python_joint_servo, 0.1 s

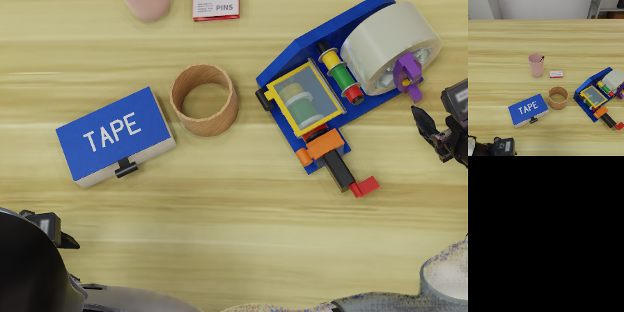R joints -32 -67 67 51 80 -20 49, 321 -315 82, 74 42 -53, -50 87 0, 43. L joints -47 97 -88 -43 -48 17 -25, 114 119 85, -5 -57 -82, 96 20 -20, 40. Camera 1 -204 877, 30 15 -94, 6 -99 -14
right.servo_j([-0.557, -1.172, 1.167, 0.889, 1.401, -0.357, 0.856])
right.gripper.move(0.043)
left.servo_j([-0.828, 1.701, -1.534, -0.747, -0.839, 0.304, -0.438])
left.gripper.move(0.040)

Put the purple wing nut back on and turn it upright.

right.servo_j([-0.551, -1.180, 1.160, 0.880, 1.408, -0.358, 0.853])
right.gripper.move(0.042)
